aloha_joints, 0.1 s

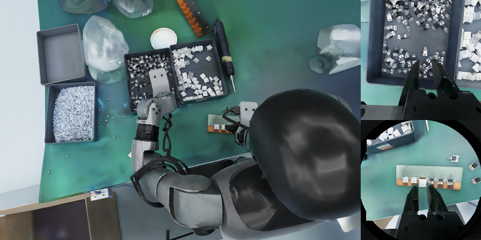R joints -63 -34 99 -39 101 -39 -92, 172 -41 51, 44 0 -90, -23 -96 -12, 14. L joints -41 37 -13 4 -85 63 55, 330 166 30, 49 2 -87, 4 -100 0, 23. Camera 38 160 756, 26 -5 -96, -19 -98 0
[-0.718, 0.637, -0.231, 0.073, -1.476, 1.105, 0.952, 0.28, -1.108, -0.597, 1.722, -0.688, 1.755, -0.677, -1.605, 0.17]

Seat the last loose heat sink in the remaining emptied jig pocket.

[-0.718, 0.637, -0.231, 0.073, -1.476, 1.105, 0.952, 0.27, -1.107, -0.580, 1.758, -0.650, 1.715, -0.732, -1.606, 0.00]
